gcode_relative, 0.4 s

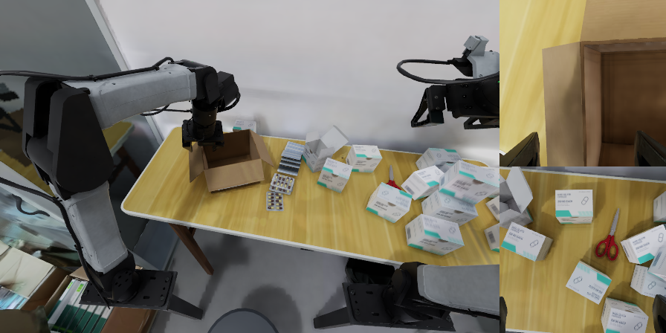R 275 -358 308, 45 -1 -89, -3 -100 -1, 98. L 353 179 142, 20 27 -94, 27 -94 -22, 63. Camera -75 -2 570, 64 6 -76, 6 -100 -3

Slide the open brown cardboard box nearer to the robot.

T2 G91 G1 X-9.5 Y16.8 Z-40.5 A1.1 B0.6 C0.3 S62.4
